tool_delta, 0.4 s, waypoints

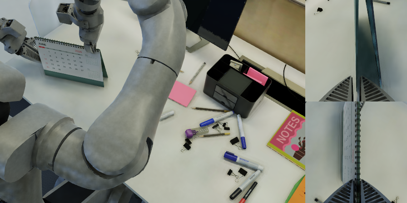R -202 884 827, -10 97 22, 23 -19 95, 9. L -407 1029 905, 68 73 -7, -26 15 -95, 12. Camera 1074, 1 82 57, 100 -1 0

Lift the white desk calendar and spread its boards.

R502495501501500500497 L505498507500500500501
